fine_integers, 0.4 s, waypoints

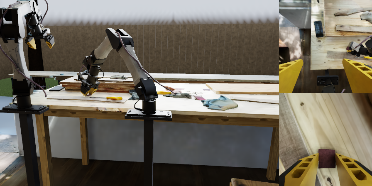R 308 104 20, 16 38 -91, 91 -42 -2, 36. L 278 354 305, 47 -1 -88, 2 -100 2, 94. Camera -956 -406 326, 96 14 -22, 14 -99 0
30793,10366,1975,-24137,-15260,-4984,3632,27752,35442,30473,30320,370,7507,9400

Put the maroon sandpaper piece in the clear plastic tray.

31644,11412,5851,-23757,-14953,-6076,0,27756,35439,30487,30318,360,7520,9400
